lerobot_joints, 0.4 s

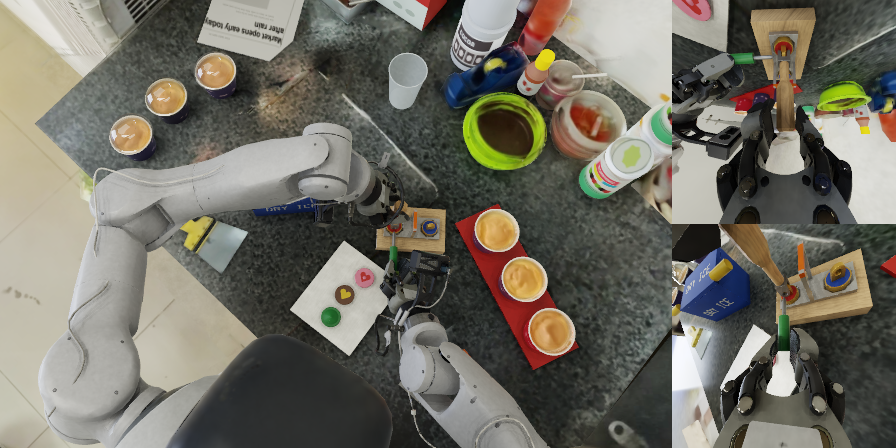R joints -15 -46 -13 -112 17 27 -7, 428 12 58, 58 64 -51, 44 -77 -46, 16. L joints 20 -56 -32 -92 -160 12 71, 499 64 153, 25 -46 -85, 87 50 -1, 26. Camera 182 -13 1174, 22 15 -97, 56 -83 0
{"right_j1.pos": -14.9, "right_j2.pos": -46.1, "right_j3.pos": -13.5, "right_j4.pos": -111.6, "right_j5.pos": 17.3, "right_j6.pos": 26.9, "right_j7.pos": -7.0, "right_grip.pos": 14, "left_j1.pos": 19.6, "left_j2.pos": -55.8, "left_j3.pos": -31.8, "left_j4.pos": -92.2, "left_j5.pos": -160.1, "left_j6.pos": 12.2, "left_j7.pos": 71.3, "left_grip.pos": 21}

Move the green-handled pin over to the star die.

{"right_j1.pos": -12.3, "right_j2.pos": -37.3, "right_j3.pos": -15.9, "right_j4.pos": -111.0, "right_j5.pos": 13.5, "right_j6.pos": 14.8, "right_j7.pos": -1.9, "right_grip.pos": 0, "left_j1.pos": 19.2, "left_j2.pos": -55.9, "left_j3.pos": -32.0, "left_j4.pos": -92.3, "left_j5.pos": -160.6, "left_j6.pos": 12.1, "left_j7.pos": 72.1, "left_grip.pos": 0}
